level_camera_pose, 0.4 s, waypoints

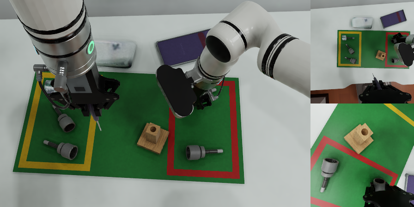R 89 735 361, -7 98 18, -44 -19 88, 30. L -91 457 206, 0 100 0, 100 0 0, 10. Camera 763, 0 91 42, 100 0 0
R522684340493598518456481588030 L477614302500600500600500500010

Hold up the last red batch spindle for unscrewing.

R522680339493598518457481588046 L479621305508599509598494483000
